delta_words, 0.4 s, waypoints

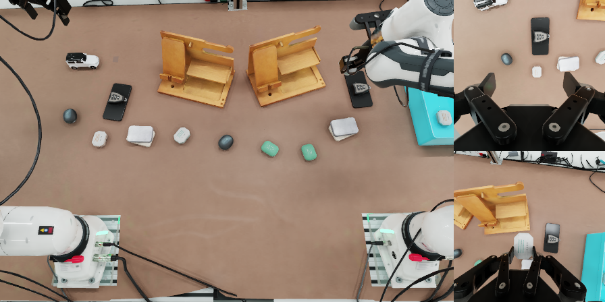R 371 825 554, -14 96 23, 97 9 21, 46. L -487 626 585, -6 100 -4, 97 5 -22, 88. Camera 1045, -3 95 32, 100 3 0

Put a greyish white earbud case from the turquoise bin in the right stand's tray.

R left 140 down 139 away 12 tipnear 1 ccw 6 tipleft 3 close 41
